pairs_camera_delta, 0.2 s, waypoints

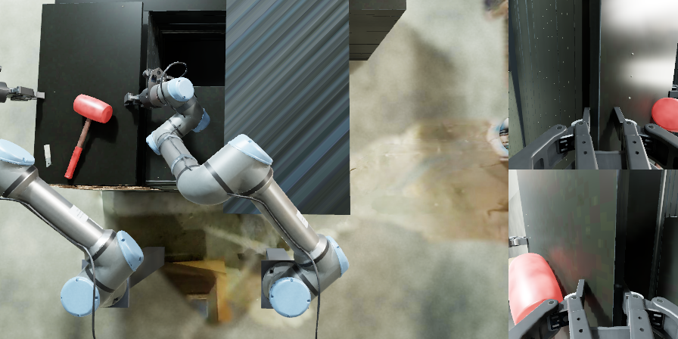R -452 -242 1610, -72 5 69, 69 7 72, 42. L -806 -275 1635, 77 1 63, 63 -7 -77, 32. Camera 1653, 0 -7 -100

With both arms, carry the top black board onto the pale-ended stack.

R: position x=-7 y=+2 z=+13 rotation rx=+0.5 ry=+0.1 rz=-0.7 grip=-39 | L: position x=+5 y=+2 z=+25 rotation rx=-0.3 ry=+1.8 rz=+0.0 grip=-31
